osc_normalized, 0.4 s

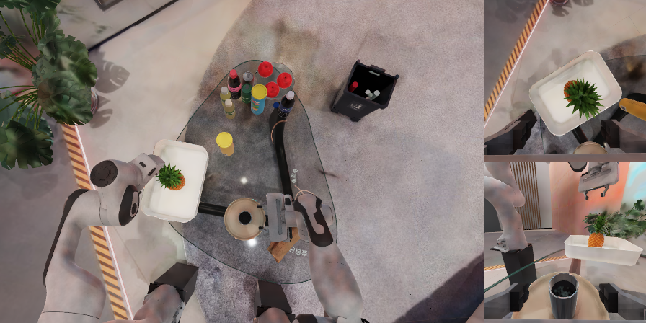R 453 -101 129, -23 92 -31, 97 25 0, 78. L 506 336 319, 0 0 -100, 86 -51 0, 78. Camera 499 -32 1234, 16 5 -99, 19 -98 -2

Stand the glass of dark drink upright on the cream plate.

[0.020, -0.059, 0.112, 0.000, 0.000, 0.000, -1.00, 0.000, 0.000, 0.000, 0.000, 0.000, 0.000, -1.00]
